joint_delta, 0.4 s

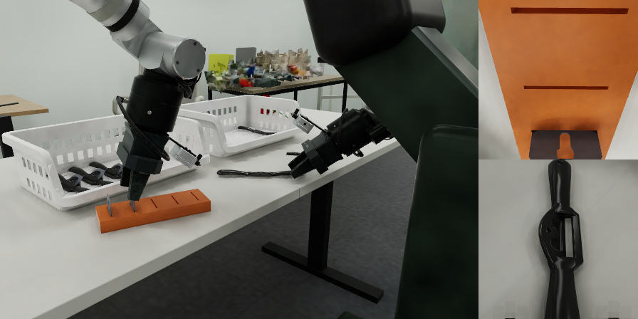R joints -22 -40 99 -89 77 53 25, 98 -66 18, 61 53 -59, 66 -75 0, 45. L joints -53 66 -94 -117 24 72 108, 187 322 64, 12 32 -94, -94 34 -1, 58. Camera -387 640 307, 66 -69 -30, -73 -69 0

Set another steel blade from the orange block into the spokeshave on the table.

R500500500500500500500501 L514471490546483478499501
